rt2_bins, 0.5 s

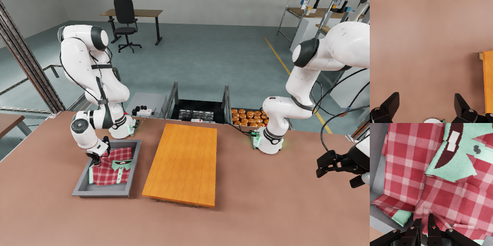R 303 -529 77, -12 -18 -98, 82 53 -20, 11. L 517 456 475, -8 -4 -100, -20 -98 6, 85. Camera 825 57 937, -73 -9 -68, -13 99 0

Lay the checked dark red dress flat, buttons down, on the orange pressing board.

0 128 136 171 124 120 125 254 115 105 129 116 124 110 14
